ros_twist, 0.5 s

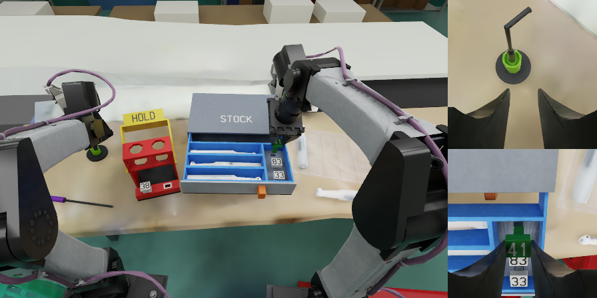R 364 -132 159, 39 3 -92, 6 -100 -1, 26. L 363 392 118, 58 57 -58, 73 -68 6, 31. Camera -69 -6 628, 64 3 -77, 7 -100 2

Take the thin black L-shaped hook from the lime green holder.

right_twist: {linear: {x: 0.000, y: 0.000, z: 0.001}, angular: {x: 0.00, y: 0.00, z: 0.00}}
right_gripper: {position: 0.000}
left_twist: {linear: {x: 0.021, y: 0.018, z: -0.005}, angular: {x: 0.01, y: 0.01, z: 0.00}}
left_gripper: {position: 0.032}
